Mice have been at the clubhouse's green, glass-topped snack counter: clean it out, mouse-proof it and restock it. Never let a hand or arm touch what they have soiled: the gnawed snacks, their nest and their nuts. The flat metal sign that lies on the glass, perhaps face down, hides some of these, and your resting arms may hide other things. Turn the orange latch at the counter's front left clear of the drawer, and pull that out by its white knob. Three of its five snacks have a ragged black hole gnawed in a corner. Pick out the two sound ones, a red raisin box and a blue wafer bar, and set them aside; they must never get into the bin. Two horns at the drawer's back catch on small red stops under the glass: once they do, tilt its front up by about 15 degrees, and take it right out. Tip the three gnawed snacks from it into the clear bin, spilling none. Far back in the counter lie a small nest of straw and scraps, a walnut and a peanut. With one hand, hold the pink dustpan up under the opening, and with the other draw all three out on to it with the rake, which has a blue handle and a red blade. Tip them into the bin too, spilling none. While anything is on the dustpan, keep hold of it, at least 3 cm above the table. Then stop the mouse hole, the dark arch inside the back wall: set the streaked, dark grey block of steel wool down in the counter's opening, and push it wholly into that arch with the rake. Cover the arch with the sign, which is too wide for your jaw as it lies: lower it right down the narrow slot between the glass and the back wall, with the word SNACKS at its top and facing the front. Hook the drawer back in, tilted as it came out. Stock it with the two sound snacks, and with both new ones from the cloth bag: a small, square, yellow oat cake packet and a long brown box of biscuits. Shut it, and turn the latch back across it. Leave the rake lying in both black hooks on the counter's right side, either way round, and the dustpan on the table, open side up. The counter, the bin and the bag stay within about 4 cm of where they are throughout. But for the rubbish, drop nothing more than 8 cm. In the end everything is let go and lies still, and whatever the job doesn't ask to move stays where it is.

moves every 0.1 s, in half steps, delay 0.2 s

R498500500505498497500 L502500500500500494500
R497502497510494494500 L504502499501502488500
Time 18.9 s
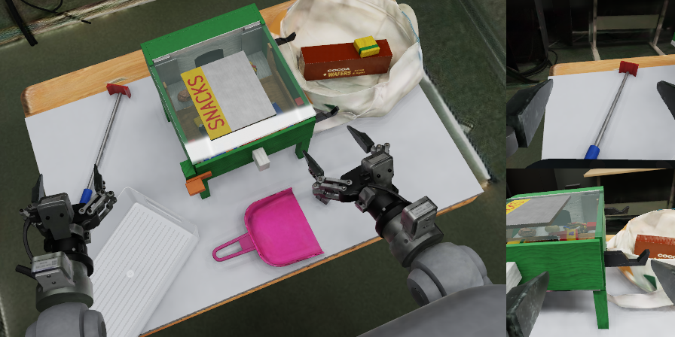C567 R531702350456529585588498547089e614682206 L425704338479527594598500521088e458698178

R491508494517488490494e550482523 L511498497502504478491
R488510491522484485494e556478531 L516502494500504469491e491496494
R487516486525482484492 L526500486500504467487e491492485
R487516486527482484495 L532500479500506467491
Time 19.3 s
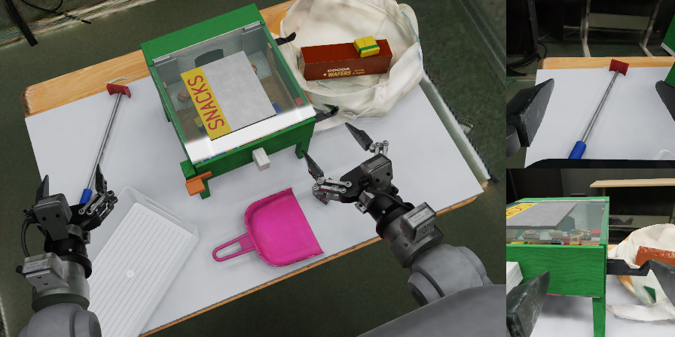C567 R530701350451521585584486552084e619680209 L428704338487530594597483519082e459698178

R488520489525482482493 L544498472501506465488
R488518489527482482495 L545496468501504465492
R490512491527482484492 L552496466501504463489e494480459
R492514492527484484494 L555496464499504465492e479474451
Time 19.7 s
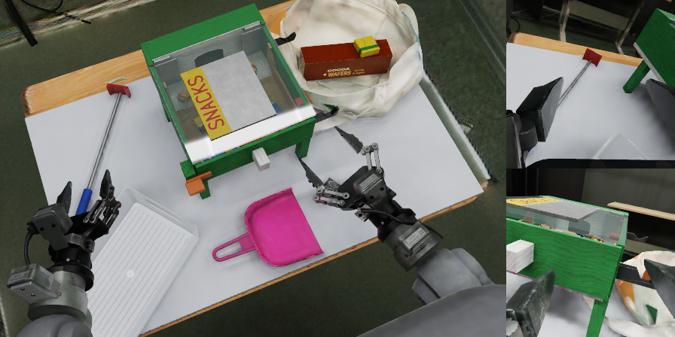C567 R527702347442509581574464557077e625678213 L436704333499532595590459515069e460696174

R490512491529482483492 L562502460498506467488
R490514491527482484495 L568498462501506465491
R497510497515490491500 L537500476499504479494e483478469
R495508497515492489495 L535498478499504479492e467474467
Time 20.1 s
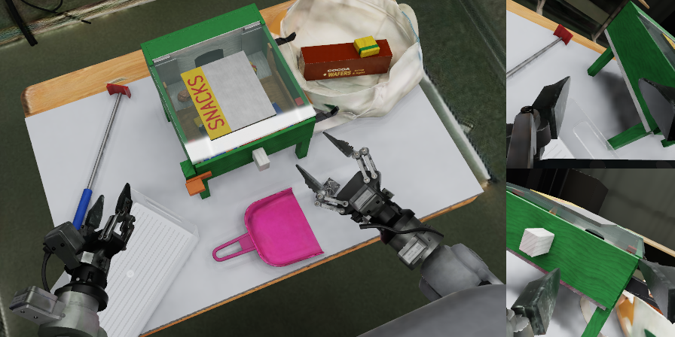C567 R525704345434501575563447557069e628678218 L447703327509530595578439512059e461693167

R490506491524486486495 L553500470499506471493
R489508493529482485493 L566502467501506465489
R491510496529482485495 L563500471501506465492e498476467
R491508496529484485493e521496549 L558502476499506463489e483476471
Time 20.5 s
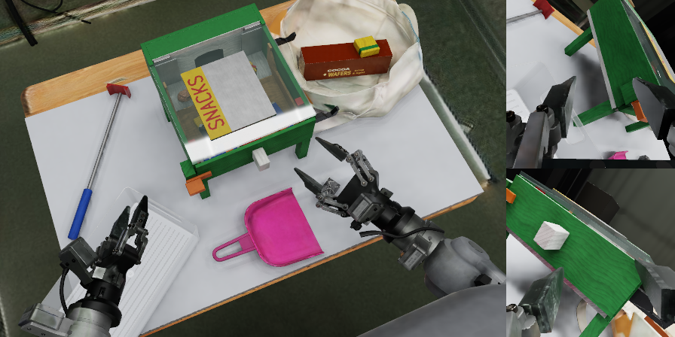C567 R523705343425495566550431551063e630679223 L458703321520526594562422509048e461689160

R491508496529484485494e527492555 L557506480499506465492
R487510493527482482492 L550510490499506465494
R487508495527482482495 L545512495499506463500e486496498
R488504497529482485493e525486562 L533514508499506465500e468502510
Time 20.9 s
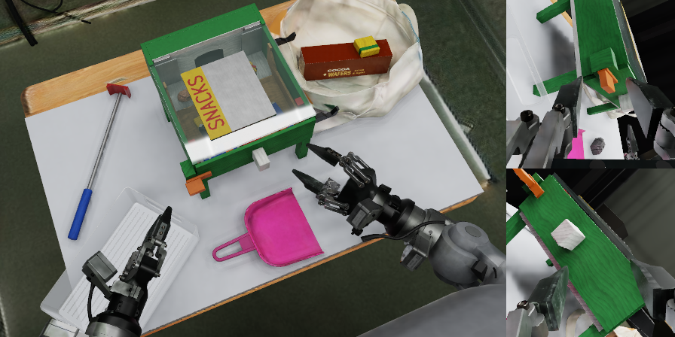C567 R521706341418491557538417542056e633678231 L468702317529520594542410506038e461686156

R488504499529482485495e531478572 L529518516498506467500
R486510497527482482500 L523514531500504475500
R486504497524484486500 L518514536500502484500e472518536
R491502502517490492500e523476555 L511510530499502489500e460510529
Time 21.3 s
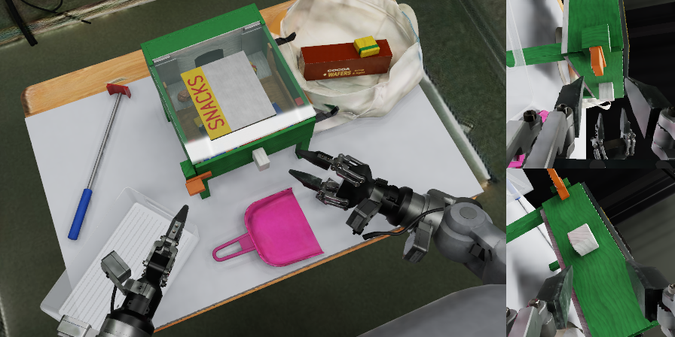C567 R518707340410491542520405524048e638676243 L475704320537511592517402505037e458688159

R493500502514492493500e528466561 L513512522
R491508494513490491500 L511506521
R492504498510492492500 L507504520
R496502501510494494500e514476541 L506504516e478502515
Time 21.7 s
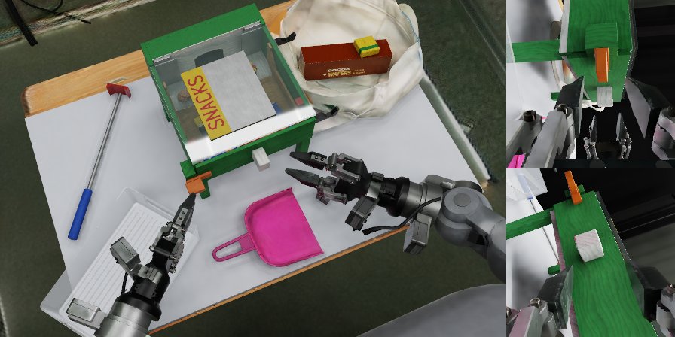C567 R516707340406492535513402514048e641672253 L478705326538510592512401505037e454691165

R496500501510494494500e519468546 L505504514e474500514
R497506497506494493500 L508504510
R492504498512492493500 L505504512
R488502499519488490500 L503504511
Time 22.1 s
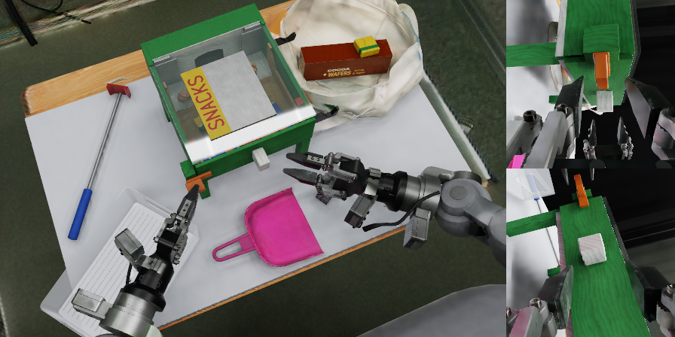C567 R515707340405494530509401509048e643669259 L479706329538510592512401505037e453692167

R493498504514492493500e507476543 L502504507500500500470
R497498505507496496500e512470540 L501504502500500500470
R499506496503496497500 L500502500500500500478e487496501
L502500500500500500494e487496501
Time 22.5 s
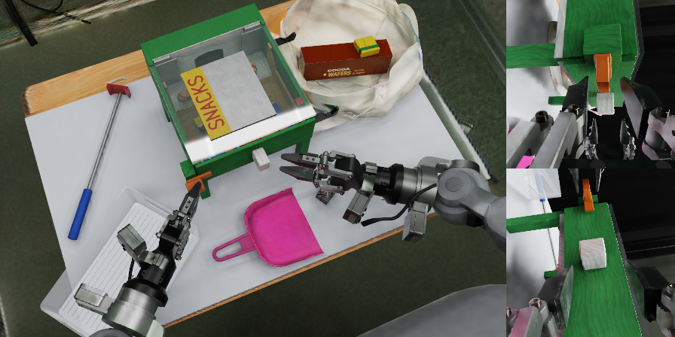C567 R513708340403496525504400499048e643667264 L479706330538510592512401505012e452692169

hold
hold
hold
L502500500500500500504
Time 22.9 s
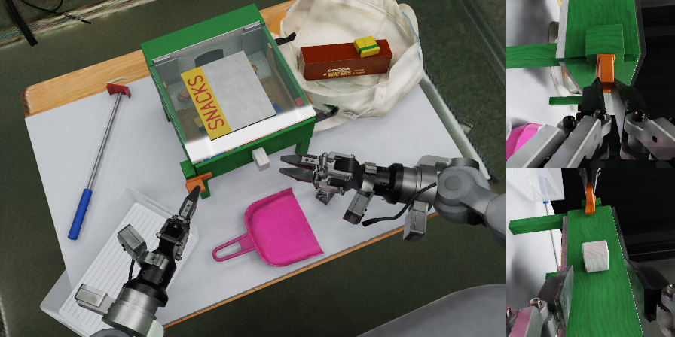C567 R513708339403496524504400499048e643666266 L479706330538510592512401505010e451692169

R493500502 L502500500497504503500
R486500505 L502500500496506509500
R473500508 L502500500492512516500
R469500509e489506520 L502500500489514520500
R469498507e492502523 L500500500489512518500e439484521
R476502504 L500500500492510514500e437482519
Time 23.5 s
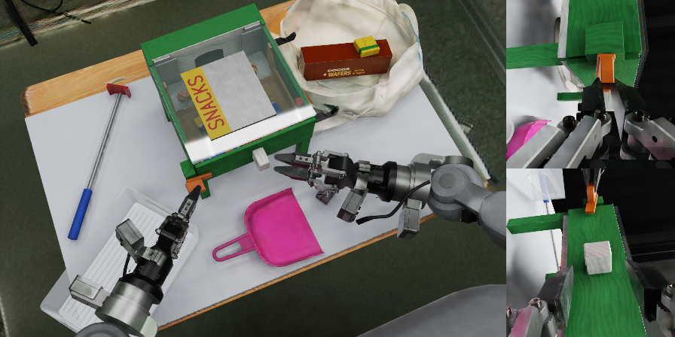C567 R509708341403496524504400499048e642667267 L479707330543519588522403510010e444691171

R481502503 L500500500492510514500
R483500504 L500500500493508513500
R484500504 L500498500495508511500
R484500504e497498514 L500500500493508511500e451480521
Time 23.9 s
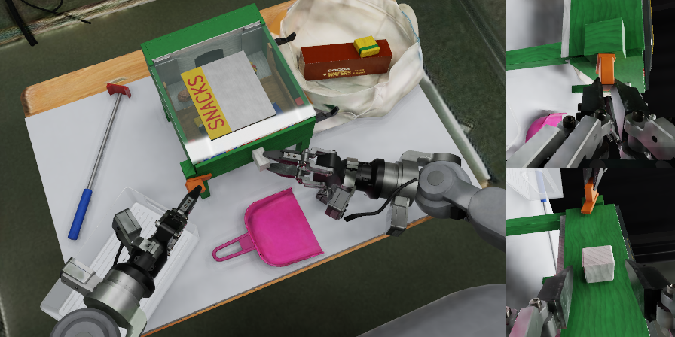C567 R505708341403496524504400499048e640668270 L480707330546528584531406514010e435688175

R489500501e502492515 L500500500496504507500e453478515
R492500498 L502500500492508516500
R493500502 L500502498483512525500
R495500503500502500460 L500500500482514530500
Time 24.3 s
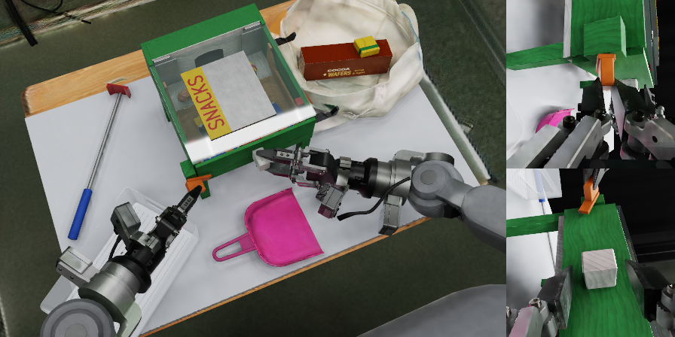C567 R503708342403496524504400499048e639669272 L480707330548537580541410518010e427685180

R496500499500502500460 L500500500484512531500e436472564
R497500497498500500463e504492507 L500498500484510531500e434468572
R499500498498500500475e503490511 L500500498481510532500
R499500496500498500475 L500498500483508535500
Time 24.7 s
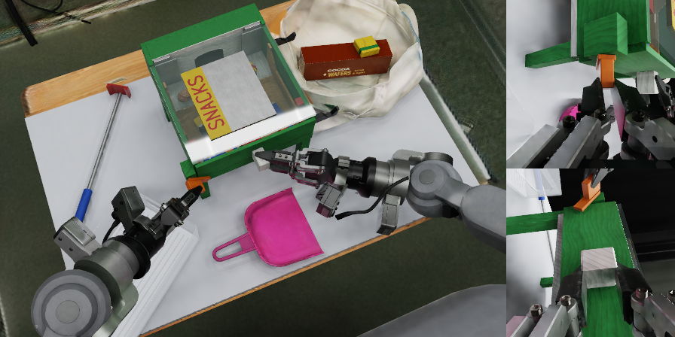C567 R502708343403496525504400499026e639669272 L480708330544555571558422524010e419683190

R499500498500498500475 L500498500485508535500e474484586
L500498500485506533500e473478590
L500500500487504536500
L500498500488502538500
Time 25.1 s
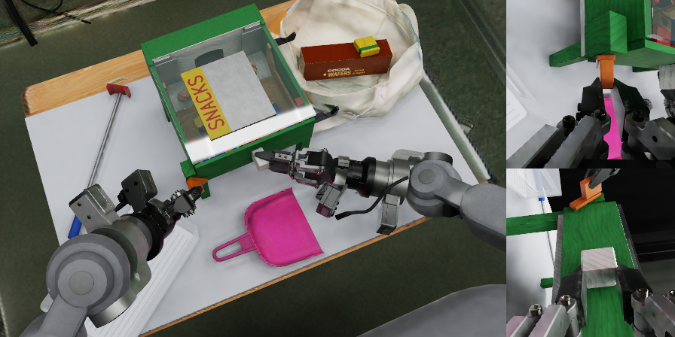C567 R502708343403496524504400499026e639668274 L480709330530575559578445531010e413680210

L500498500489502536500e494474597
L500498500491502537500e489464598
Re504490509 L500498500494504540500
Re504490509 L501498502496502540500
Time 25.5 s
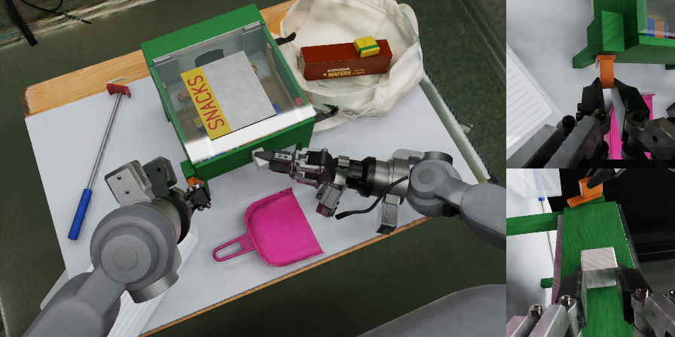C567 R502708343403496524504400499026e639667274 L479709329508585552589471534010e411671231

L500498502496504540500e455282660
L498498501500506541500
L497498503502508540500
L499498504501506527490
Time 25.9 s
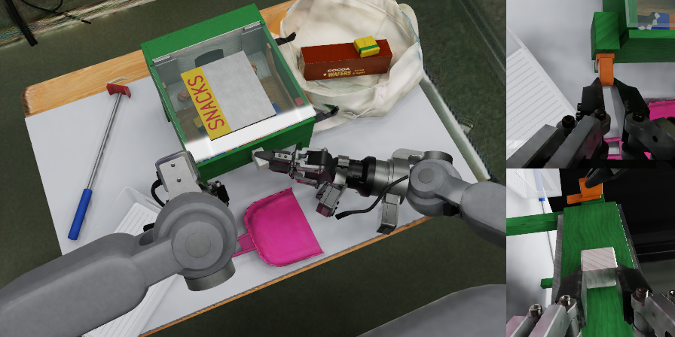C567 R502708343403496524504400499026e640667275 L479709329484586549593497536011e407644257

L499498504500504516490e540414554
L501498504500502508504e522454526
L501498504
L501498502500500500490
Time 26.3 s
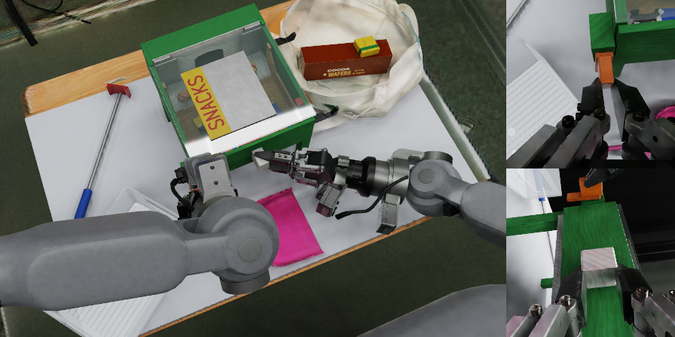C567 R502708343403496524504400499026e640667275 L478709329474583549594510533011e412623271

L503498503
L501498502500500500504
hold
L501498502502502499490
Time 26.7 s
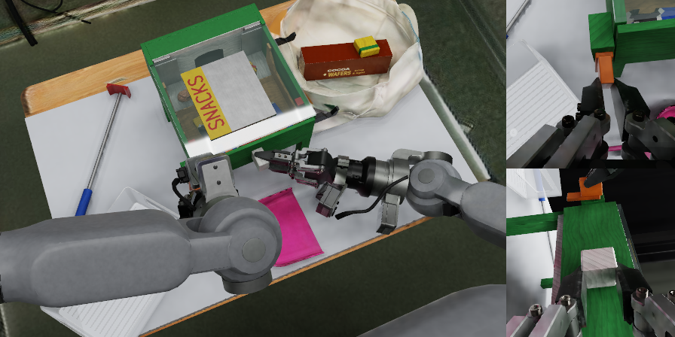C567 R502708343403496524504400499026e640667275 L478709329473583549594511533011e413621272

L503498503
L503498503500500500504
L501498502
L501498502500500500490
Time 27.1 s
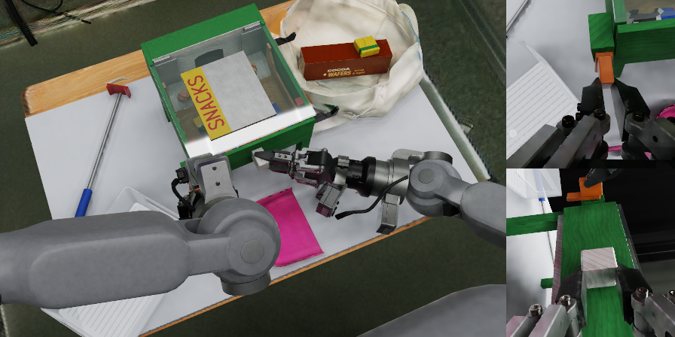C567 R502708343403496524504400499026e640667275 L478709329474583550594510533011e413621272

hold
L501498502500500500504
L501498502500500500528
L501498502500500500527
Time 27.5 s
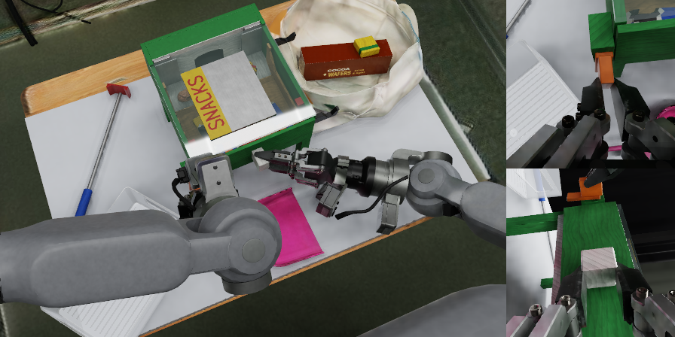C567 R502708343403496524504400499026e640667275 L478709329473583549594511533011e413621272

L501500502500500500522
L501500502500500500507
hold
hold
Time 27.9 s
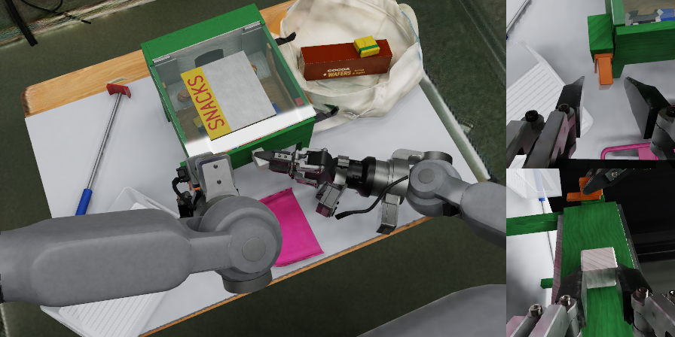C567 R502708343403496524504400499026e640667275 L478709329473583549594511533036e414620273

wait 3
L500500498
L504482491e508452508
L509464482e512430509
L501444480502508499500
L490440468499512496500
L489456477499508496500e479436468
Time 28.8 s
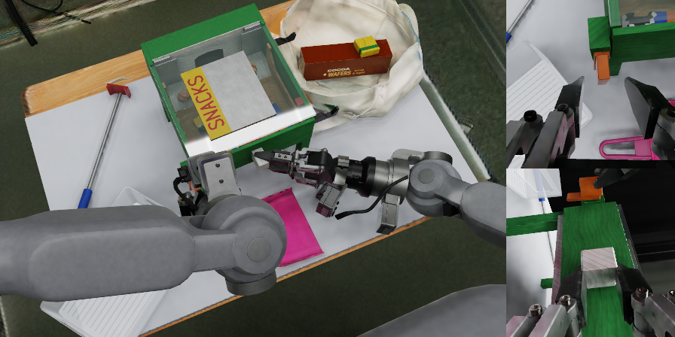C567 R502708342403496524504400499026e640666275 L479704327474583549594510533037e414613273

R504500491 L471476491497510495500e469434451
R507500481 L437488494492514498500
R507500481 L434492491492510498500
R514500471 L439502497493508496500
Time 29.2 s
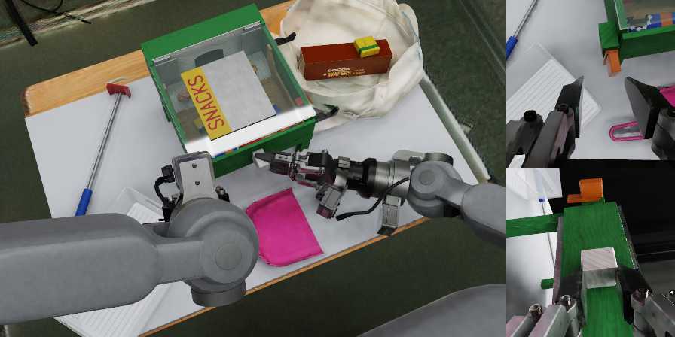C567 R503708341403496524504400499026e641665274 L473697323482586548597508523037e406602261

R519500457 L435512502493510496500e458490423
R521500452 L424516507493508496500e462496424
R514500471 L451510504
R514500471 L452514508496502499505
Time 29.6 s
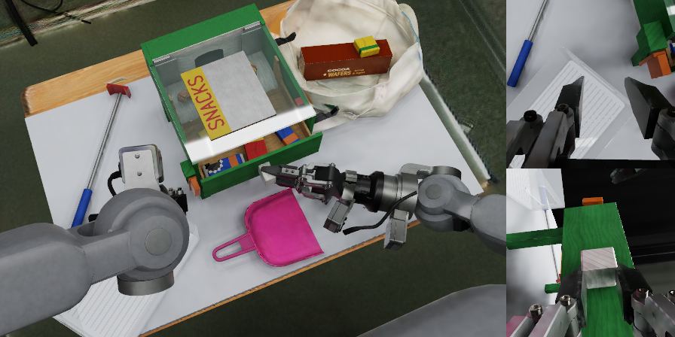C567 R506708333403496524504400499026e644662272 L461699323489589544599506514037e397600246

R519500459 L444520510492508498505
R523500450 L422524513492506498500
R516500471 L452514510
R514500477 L454518509496504499500
